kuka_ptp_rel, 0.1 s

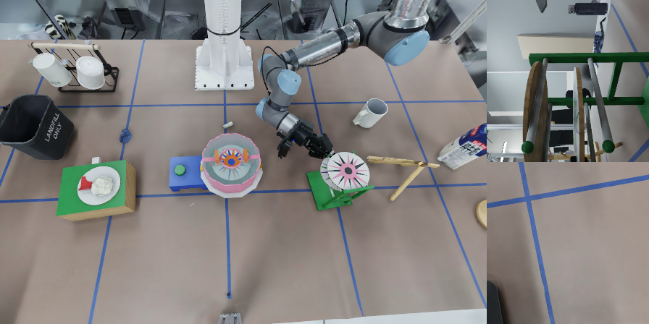R joints 93 -94 94 -101 132 1, 429 -867 207, -11 -3 -99, -18 -98 4, 87. L joints -21 -126 -84 -35 -35 -64, 536 358 125, 70 72 0, -1 0 -100, 5. Camera 852 -1 823, -41 6 -91, 6 100 4

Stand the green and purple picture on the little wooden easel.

L: PTP_REL {A1 2.29, A2 0.43, A3 -2.35, A4 4.37, A5 -1.22, A6 -3.12}
L: GRIP(0.0)
